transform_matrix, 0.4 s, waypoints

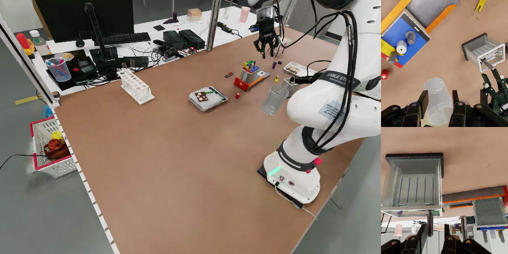R 264 34 135, 83 -21 -52, 27 96 3, 30. L 428 136 232, -48 -2 -88, -54 -79 31, 40. Camera 4 1103 672, 47 -47 -75, -64 -76 8
right matrix: -0.496 0.265 0.827 0.264 0.165 0.964 -0.210 0.034 -0.853 0.032 -0.521 0.135; gripper: 0.030
left matrix: 0.697 -0.536 -0.476 0.428 -0.616 -0.787 -0.017 0.136 -0.366 0.305 -0.879 0.232; gripper: 0.040

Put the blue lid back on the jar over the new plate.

right matrix: -0.597 0.290 0.748 0.259 0.259 0.952 -0.162 0.010 -0.759 0.097 -0.644 0.182; gripper: 0.031
left matrix: 0.697 -0.536 -0.476 0.428 -0.617 -0.787 -0.016 0.136 -0.366 0.305 -0.879 0.231
